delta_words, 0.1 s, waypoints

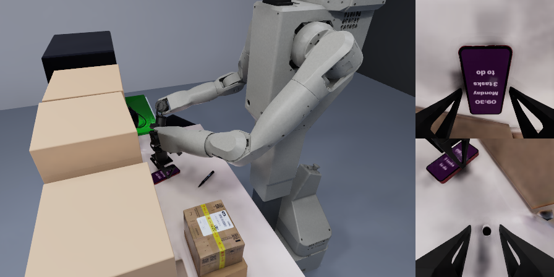R -281 860 1206, -11 79 -60, -98 1 18, 54. L -220 881 991, 1 100 0, 60 0 -80, 89. Camera 900, 0 56 83, 100 0 0

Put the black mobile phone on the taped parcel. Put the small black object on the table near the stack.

R left 2 down 8 near 3 tipaway 0 open 1 L left 1 down 8 tipaway 0 open 1
